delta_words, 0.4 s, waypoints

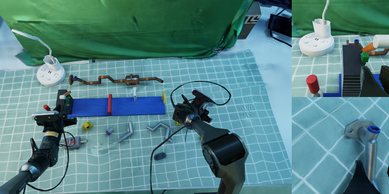R 276 871 350, 60 72 35, 69 -24 -69, 37. L -329 762 315, -4 31 95, 100 0 4, 19. Camera 902, 1 90 43, 100 -2 0

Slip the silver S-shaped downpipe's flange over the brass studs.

R right 6 down 11 away 7 ccw 2 close 14 L right 0 close 1
